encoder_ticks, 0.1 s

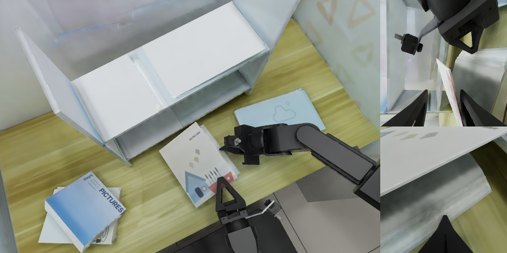R joints -18 23 33 -67 -5 43 16, 423 -107 17, 35 63 -70, 91 -39 10, 0. L joints 0 -4 -57 74 -76 21 -44, 337 -47 86, 98 -15 -12, -14 -13 -98, 43. Camera 310 53 704, 30 -14 -94, -43 -90 0
1838,2305,2424,1285,1988,2535,2229,0,2043,2001,1402,2893,1183,2287,1548,43

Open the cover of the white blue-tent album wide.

1839,2306,2426,1292,1989,2539,2226,0,2022,1989,1420,2920,1257,2347,1589,36
